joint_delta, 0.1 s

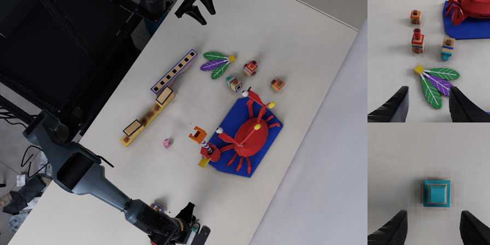R joints 0 138 -111 5 51 -9, 546 -320 54, 31 2 -95, 8 -100 0, 51. L joints -4 38 -26 -8 31 9, 232 279 204, 77 -8 -63, -10 -99 -1, 43. Camera 453 -195 964, -12 18 -98, 84 55 0

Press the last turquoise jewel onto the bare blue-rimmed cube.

R496503491508492494501 L500500500500500500501
